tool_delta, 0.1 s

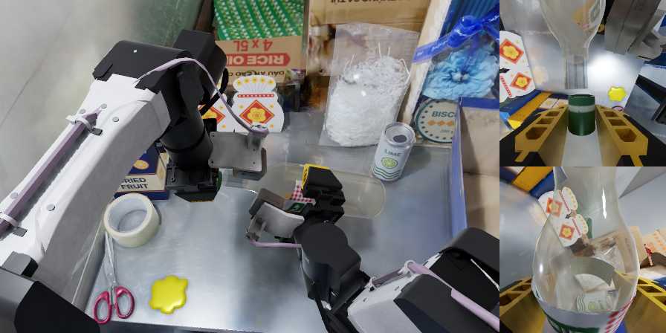R 40 558 362, -14 8 99, 44 -89 13, 74. L -107 486 335, 3 99 15, 0 16 -99, 32. Camera 696, -6 81 59, 100 8 0

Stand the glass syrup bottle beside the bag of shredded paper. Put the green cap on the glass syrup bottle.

R500500500500500500459 L509494499502501500468
